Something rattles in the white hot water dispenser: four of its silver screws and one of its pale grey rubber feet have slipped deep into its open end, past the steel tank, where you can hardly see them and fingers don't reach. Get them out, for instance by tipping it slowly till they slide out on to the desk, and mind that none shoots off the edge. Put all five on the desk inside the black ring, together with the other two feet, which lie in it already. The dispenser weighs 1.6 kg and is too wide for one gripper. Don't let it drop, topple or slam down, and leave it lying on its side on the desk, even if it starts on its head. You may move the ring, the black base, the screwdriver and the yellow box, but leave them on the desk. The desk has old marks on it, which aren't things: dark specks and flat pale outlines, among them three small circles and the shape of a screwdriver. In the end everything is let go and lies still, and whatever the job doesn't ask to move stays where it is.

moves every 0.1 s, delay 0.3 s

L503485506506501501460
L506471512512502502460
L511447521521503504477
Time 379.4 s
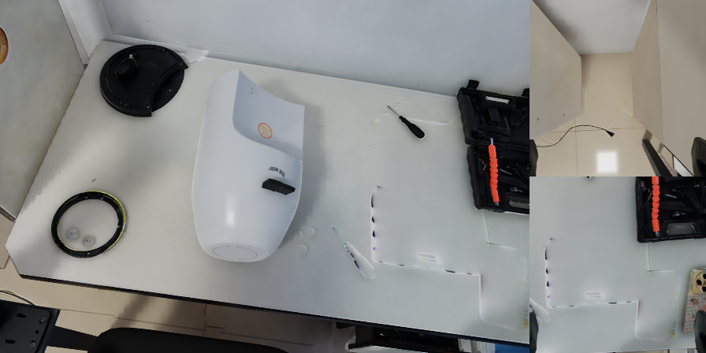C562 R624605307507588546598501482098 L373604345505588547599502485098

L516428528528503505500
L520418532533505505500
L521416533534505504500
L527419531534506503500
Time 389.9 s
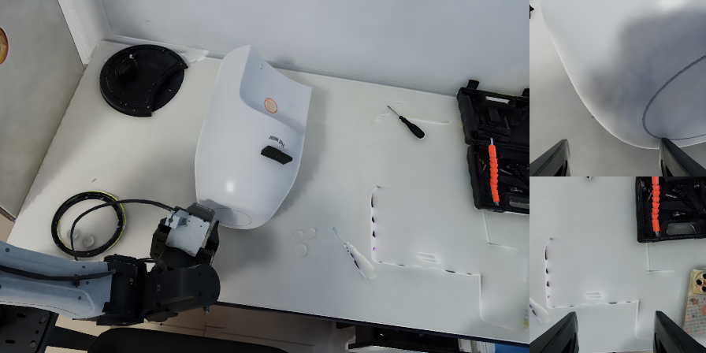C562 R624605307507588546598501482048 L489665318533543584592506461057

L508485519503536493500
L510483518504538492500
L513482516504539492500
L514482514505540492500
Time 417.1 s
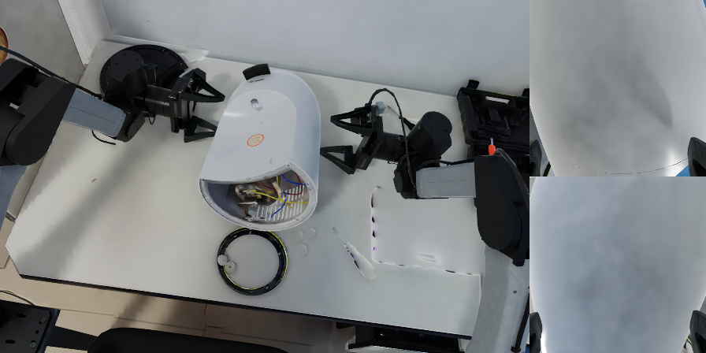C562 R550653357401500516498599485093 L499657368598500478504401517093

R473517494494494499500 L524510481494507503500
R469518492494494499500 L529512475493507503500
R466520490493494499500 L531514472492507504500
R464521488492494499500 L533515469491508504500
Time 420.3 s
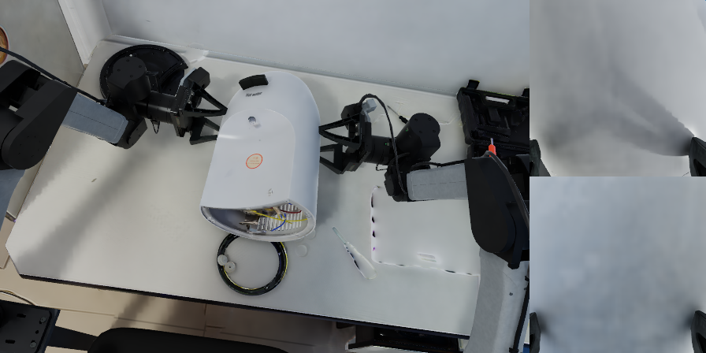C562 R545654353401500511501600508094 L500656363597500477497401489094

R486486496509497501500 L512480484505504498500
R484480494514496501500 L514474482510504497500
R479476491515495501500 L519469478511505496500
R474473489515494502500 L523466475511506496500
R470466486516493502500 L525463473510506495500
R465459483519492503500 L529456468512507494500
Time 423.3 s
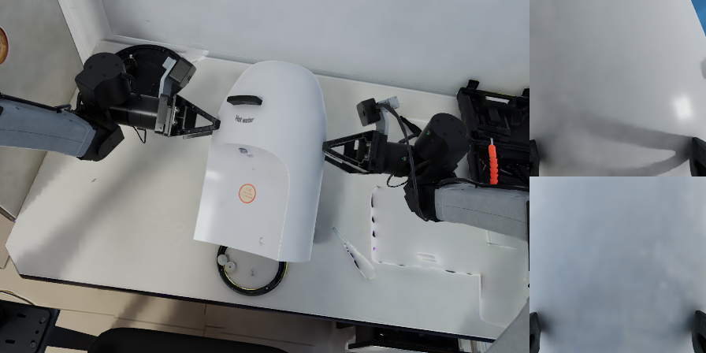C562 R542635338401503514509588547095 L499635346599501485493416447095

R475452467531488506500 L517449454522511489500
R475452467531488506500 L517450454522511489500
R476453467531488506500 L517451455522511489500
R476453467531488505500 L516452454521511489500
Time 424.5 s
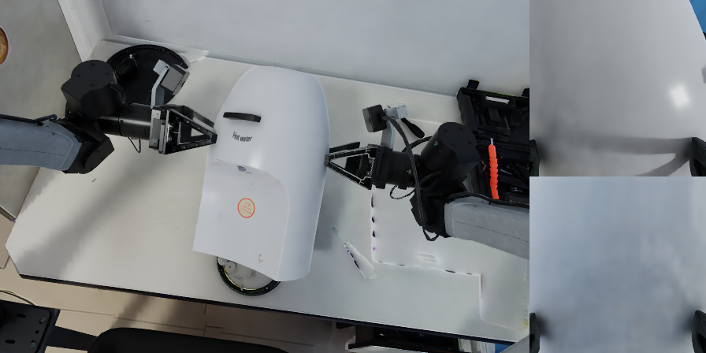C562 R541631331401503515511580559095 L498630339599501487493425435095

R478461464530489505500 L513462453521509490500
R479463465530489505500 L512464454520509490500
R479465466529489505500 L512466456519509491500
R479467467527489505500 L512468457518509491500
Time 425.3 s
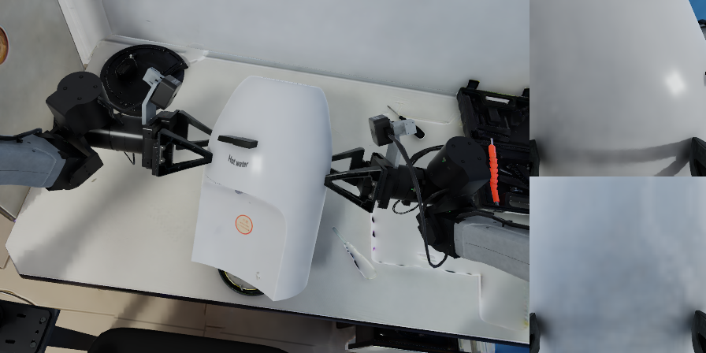C562 R540628322401503515513570571095 L497627330599501488491436423095

R481473471524490504500 L512477461515509493500
R481475471523490504500 L511478462514508494500
R481476471523490504500 L511480462514508494500
R481477471523490504500 L511481462513508494500
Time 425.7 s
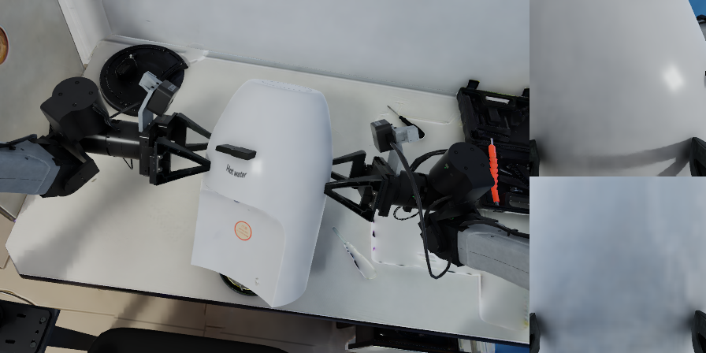C562 R540627319401503515513565575095 L496626327599500488491441420095

R482478472522490504500 L511482463513508495500
R482479472521491504500 L511484463512508495500
R482480474520491504500 L511485465511508495500
R482481476519491504500 L511486467510508496500
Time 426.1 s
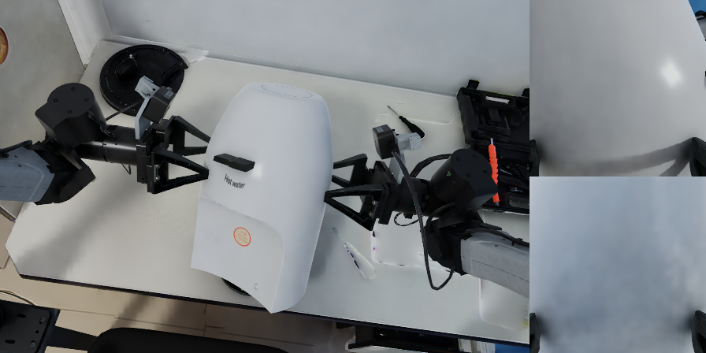C562 R540627316401503515514560579095 L496625324599500488490446416095

R482481479518490504500 L511486470508508496500
R482481480517490504500 L511487472508508496500
R482481481517490504500 L511487472507508496500
R482481481517490504500 L511486472507508496500
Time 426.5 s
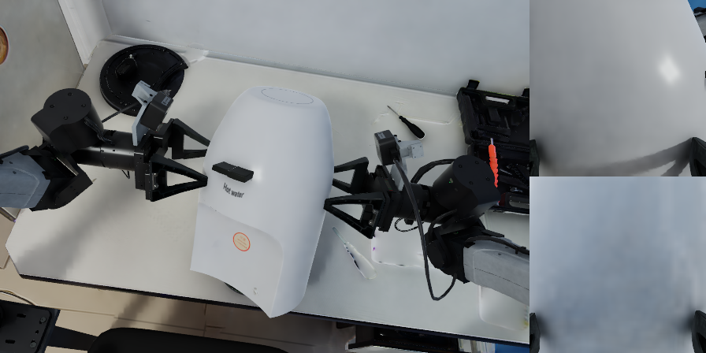C562 R539626314401502515514557581095 L496625322599500488490449414095

R482481481517490504500 L511487472507508496500
R482481481516490504500 L511487472507508496500
R482481481516490504500 L511487472507508496500
R482481481516490504500 L511486472507508496500
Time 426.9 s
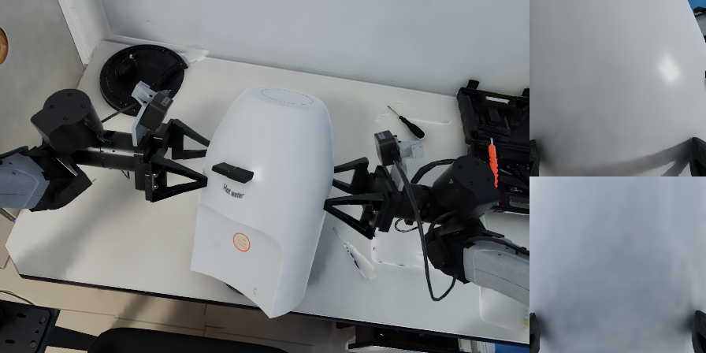C562 R539626314401502515514557581095 L496625322599500489490449414095

R482481482516490504500 L511487473507509496500
R482481483515490504500 L511487474506509496500
R482481487514490504500 L512486477505509496500
R482481490512490504500 L513486481503509496500
R482481496510489505500 L514486487501509496500
R482481501508489505500 L515485492499510496500
R482481507505488505500 L516484497496511496500
R482480509505487505500 L517483499496512496500
R481479510504487506500 L518482500496512496500
R480478510505487506500 L519480500496513496500
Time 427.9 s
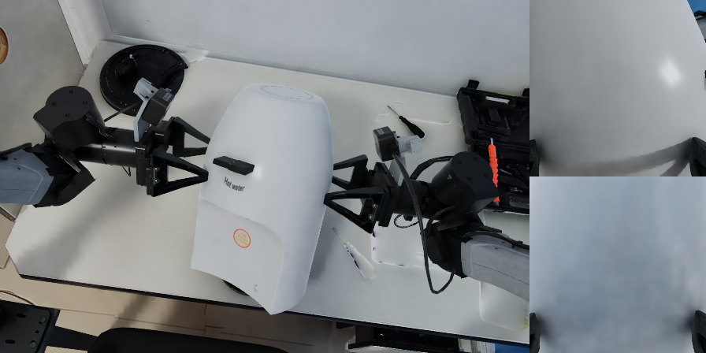C562 R540627317401502516514561578095 L496625325599500489490445417095

R480478509505487506500 L520480498496514495500
R479477509505487506500 L521479498497514495500
R478476507507486506500 L521477495498514494500
R477475506508486506500 L521475493499514494500
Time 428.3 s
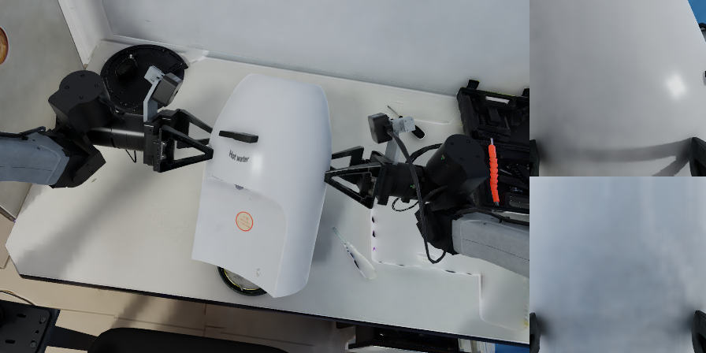C562 R541630327401503516512575565095 L497628335599500488491431428095

R476474504509486507500 L522474491500514494500
R476474503509486507500 L523474490500515494500
R475474502509486507500 L524474490500515494500
R474473502509486506500 L525473489500515494500
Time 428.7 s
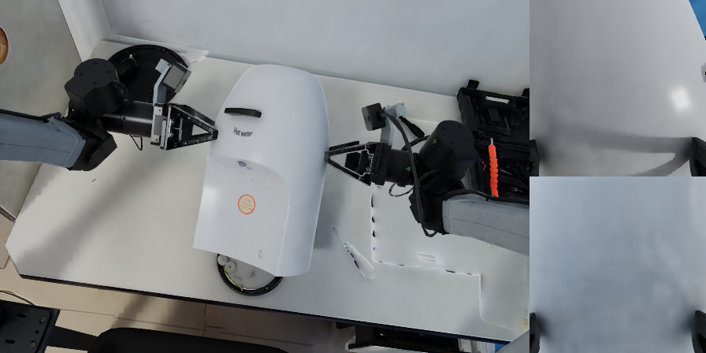C562 R542633334401503515511584554095 L498632342599501487493421439095

R473473502508486506500 L526473488499516494500
R472472502508486506500 L527472489498516494500
R472474503507486507500 L528473488497516494500
R471474502506486507500 L529474487497515495500
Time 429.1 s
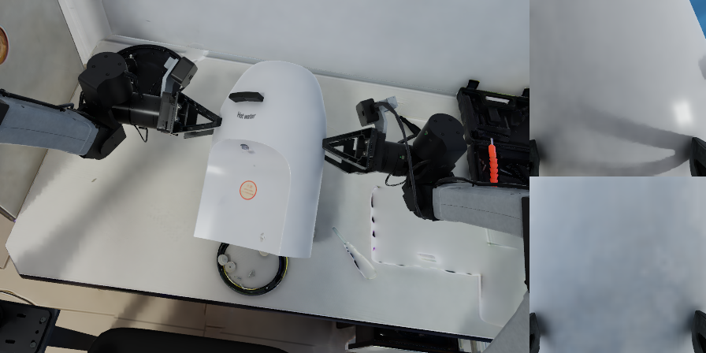C562 R543638341401503516509592538095 L499638350599501485494411454095

R471475500506485507500 L530474485497515495500
R470475499507485507500 L531474483498515495500
R470477497507486506500 L532476481498515495500
R469478496508486506500 L532477480498515494500
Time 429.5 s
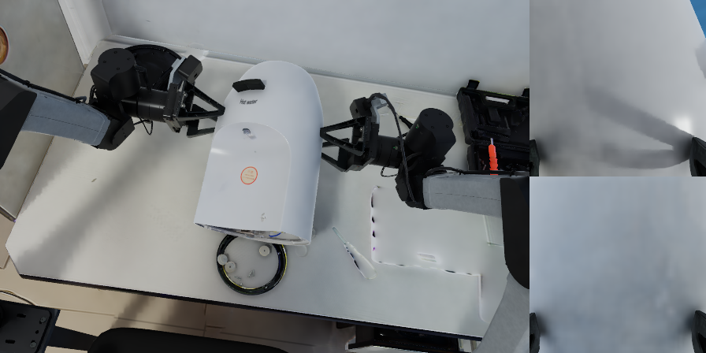C562 R543644348401503516507598521095 L500644358599501484497404471095

R468480495507486506500 L533479478497515495500
R468481496505487506500 L533480478495514496500
R468480495504487505500 L533479477495514497500
R468480494504488505500 L534479476494514498500
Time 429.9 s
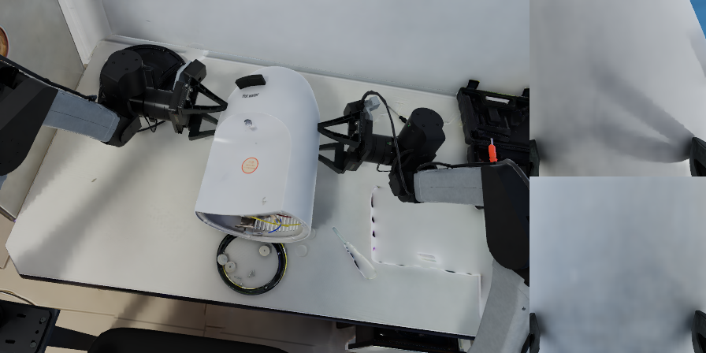C562 R544651353401503515504600504095 L501651363598501483499401487095

R468478499506489505500 L535476480497513497500
R468477503508491504500 L536474484499511497500
R468475508511492504500 L537473489502510497500
R468474511513494504500 L538472492505508496500
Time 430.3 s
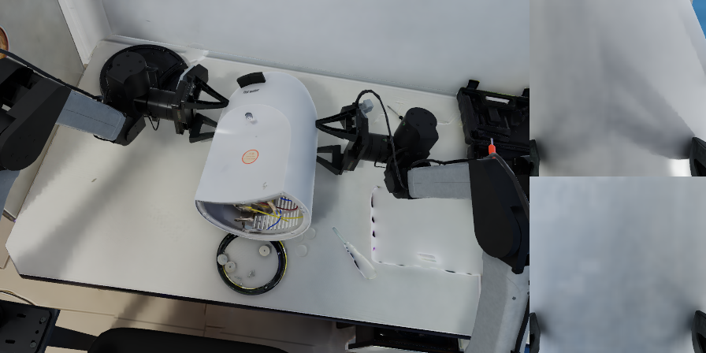C562 R544653356401503513501600492095 L501654366598501481501400501095

R467474514514494503500 L539471493506508496500
R466473513515494503500 L540471493507508496500
R465473512516494503500 L541470491509508495500
R464472511518494503500 L542470490510508495500
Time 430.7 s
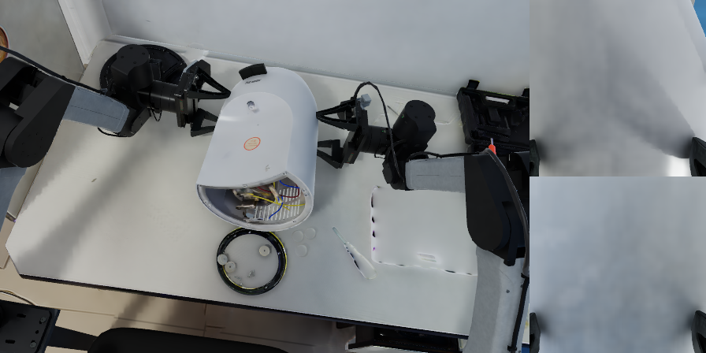C562 R544653360401502513501599488095 L501655371598501481502400506095

R463474506520493503500 L542471484512509495500
R462475502521492503500 L543473480513510495500
R461480490521490502500 L542478468514511495500
R460485480522489502500 L541483458515513495500
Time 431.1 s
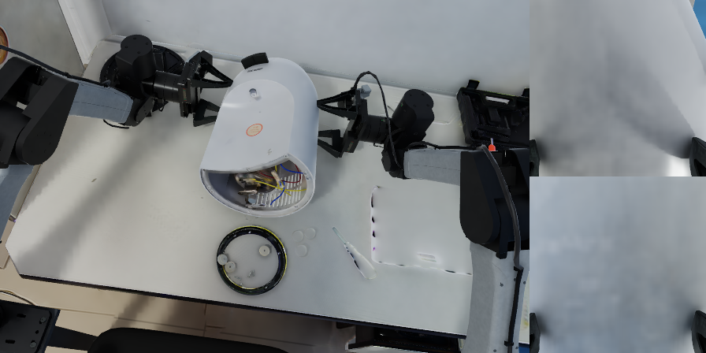C562 R545654368401502514500599488095 L502655379598500482501400506095

R460491472520489501500 L539490451514513496500
R460497468519489501500 L538496446513514497500
R461501469516490501500 L538500447510513498500
R461505471511490500500 L538505449506513499500
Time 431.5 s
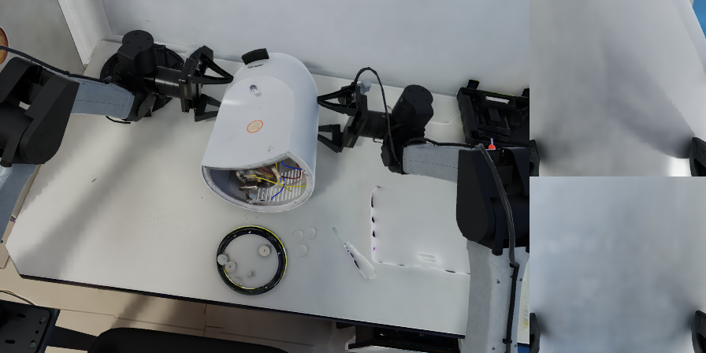C562 R545654369401502512501600493095 L502655380598500481501400502095

R472505480507494500500 L529506460502510500500
R483506489505497500500 L520506470500508501500
R495506494503500500500 L510507477499506502500
R507506499502503500500 L500508484497504502500
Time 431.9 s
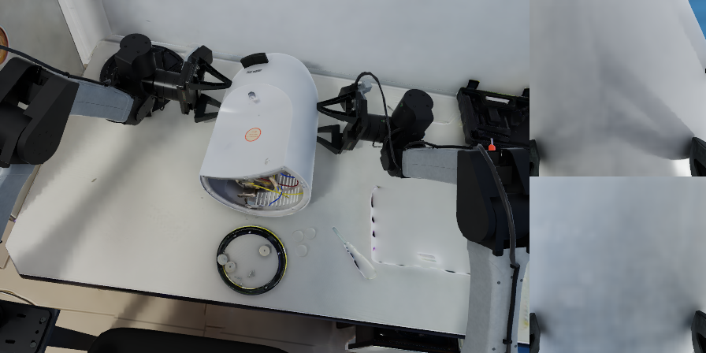C562 R545654366401501511501600504095 L502654377598500481498400492095

R514507499501504500500 L493508485496503502500
R521506500500506500500 L486509487495501503500
R526505500500507500500 L481507490494499503500
R529503501500507500500 L478504493495498502500
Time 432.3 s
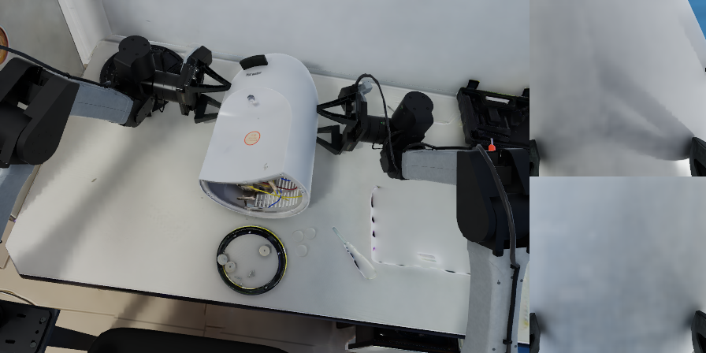C562 R545654366401500511501600507095 L502654376598499480497401488095

R538497485506503495500 L476492489
R543493468512498489500 L472478485
R541491447517492483500 L470467483503501499500
R535495433521487478500 L471462483505501498500
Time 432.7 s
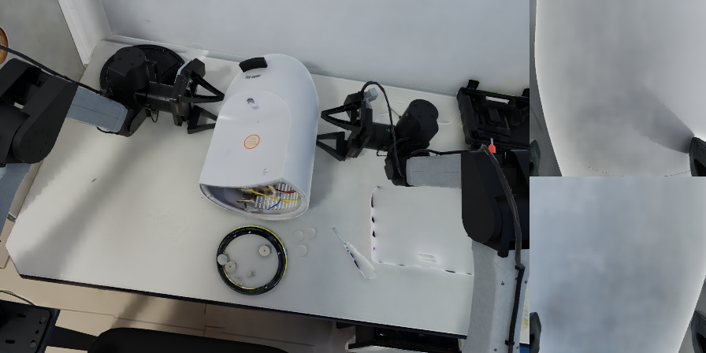C562 R550656363401502515503600506095 L497661373598501482501400496095

R524509409522481471500 L476465484506502498500
R518514385524477464500 L479472484505502498500
R516507365530473457500 L483479486503502499500
R514497351537469452500 L485480488503502499500
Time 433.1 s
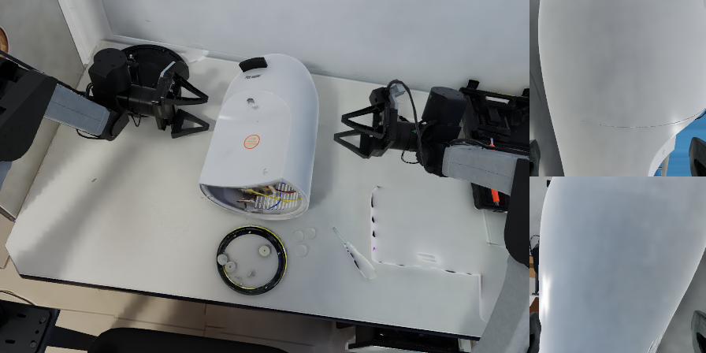C562 R557650358402511516515596522095 L490657369599501484501400496095

R505499345539465448500 L488481491503502499500
R496507350538463447500 L489481493503502499500
R477522386532467452500 L491483494503502499500
R466534433526477458500 L492484495503501499500
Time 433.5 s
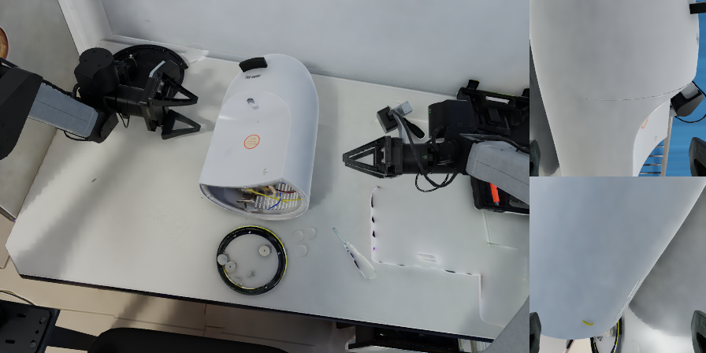C562 R558649329410543510542575551095 L486654366599501483500400496095

R460544467519488464500 L493484495503501499500
R458542485516495469500 L494484495503501499500
R463533499515501476500 L494484496503501499500
R466528507513504480500 L494484496503501499500
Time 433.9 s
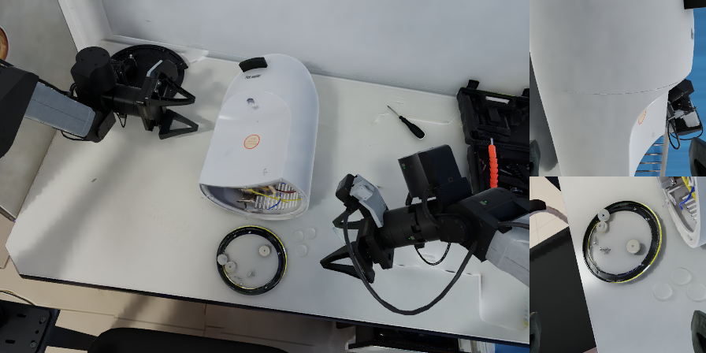C562 R543649297432573501538534586095 L485654366598501483500400496095

R472518511511505485500 L495486497503501499500
R477513511509505489500 L497492498
R489510510505506492500 L499499499
R498510508502506495500 L500503499
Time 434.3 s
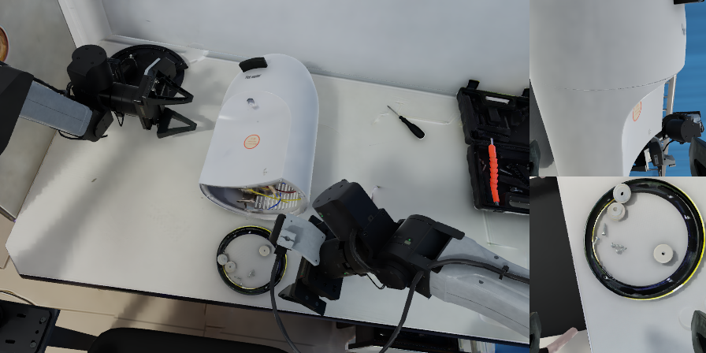C562 R529658290452588507533510594095 L484651365598501482500400494095

R502509508499506496500 L500503500
R502509506498505497500 L500503500
R502509505497504498500 L500503500
R501509504497504498500 L500502500
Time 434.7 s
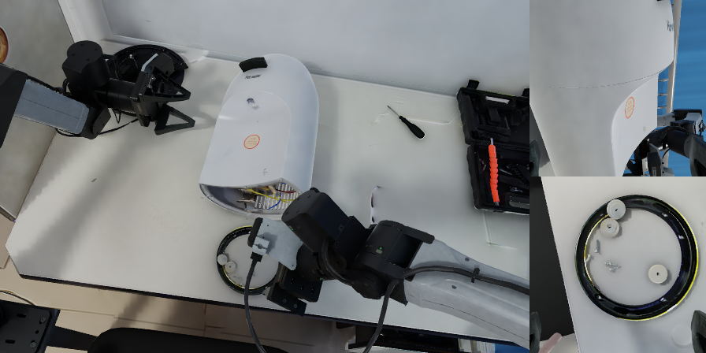C562 R524659292458590515534500594095 L483649365598500481499400492095

R501507503497503499500 L500502501
R500504503498502500500 L500502501
R500501502
hold
